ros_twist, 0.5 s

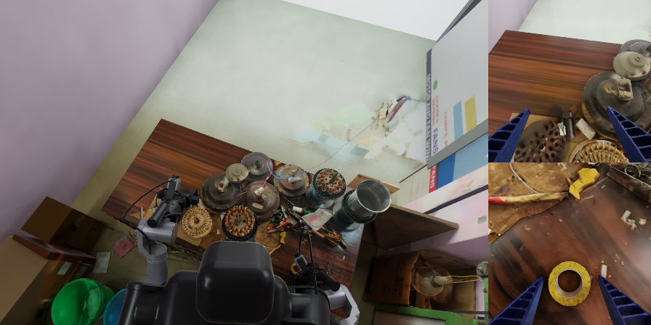R 145 -291 16, 43 26 -87, 53 -85 0, 74. L 439 220 210, 80 -11 -59, -15 -99 -1, 103. Camera 58 -32 1267, 44 0 -90, 3 -100 2

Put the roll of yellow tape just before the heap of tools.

right_twist: {linear: {x: -0.001, y: 0.000, z: 0.000}, angular: {x: 0.00, y: 0.00, z: 0.00}}
right_gripper: {position: 0.019}
left_twist: {linear: {x: 0.000, y: 0.000, z: 0.000}, angular: {x: 0.00, y: 0.00, z: 0.00}}
left_gripper: {position: 0.103}
